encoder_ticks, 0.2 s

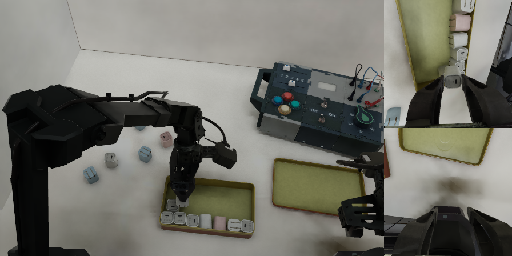R joints -2 -41 71 -1 59 -1, 105 -297 143, 0 0 -100, 1 -100 0, 52. L joints -39 23 22 -13 66 62, 216 68 84, -40 6 -91, -91 7 40, 29. Camera -110 44 820, 57 0 -82, 0 -100 0
2023,1579,2853,2036,2723,2032,52,1604,2304,2301,1900,2799,2756,29

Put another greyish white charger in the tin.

2023,1579,2853,2036,2723,2032,52,1600,2301,2291,1898,2802,2765,15
